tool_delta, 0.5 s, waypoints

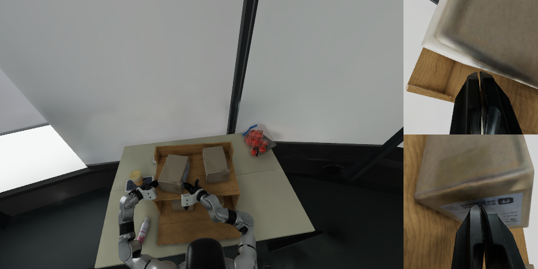R -94 775 411, -73 26 64, 5 -91 42, 0. L -227 783 434, 65 22 73, 30 81 -51, 0. Camera 1043, -1 71 70, 100 1 0

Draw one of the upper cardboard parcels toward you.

R599459483514530487500 L498509447502519487500
